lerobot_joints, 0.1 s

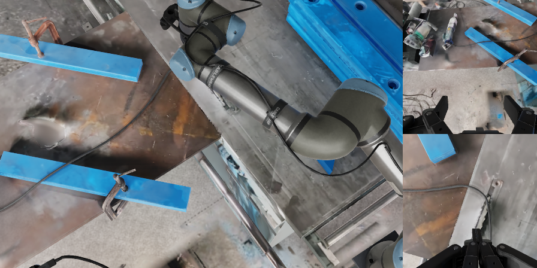R joints -69 -145 -33 -92 90 -2, 837 -200 169, 4 -1 -100, 39 -92 2, 0. L joints -45 -53 -110 -85 73 41, 373 437 434, 49 3 -87, 0 -100 -3, 88. Camera 113 208 1520, 33 -20 -92, -52 -86 0
{"right_j1.pos": -69.1, "right_j2.pos": -144.8, "right_j3.pos": -33.2, "right_j4.pos": -91.5, "right_j5.pos": 89.6, "right_j6.pos": -2.0, "right_grip.pos": 0, "left_j1.pos": -45.2, "left_j2.pos": -52.9, "left_j3.pos": -109.9, "left_j4.pos": -84.5, "left_j5.pos": 72.6, "left_j6.pos": 40.8, "left_grip.pos": 100}

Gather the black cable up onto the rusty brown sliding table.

{"right_j1.pos": -68.9, "right_j2.pos": -145.3, "right_j3.pos": -33.0, "right_j4.pos": -90.8, "right_j5.pos": 89.1, "right_j6.pos": -5.6, "right_grip.pos": 46, "left_j1.pos": -45.2, "left_j2.pos": -52.9, "left_j3.pos": -109.9, "left_j4.pos": -84.5, "left_j5.pos": 72.6, "left_j6.pos": 40.8, "left_grip.pos": 100}
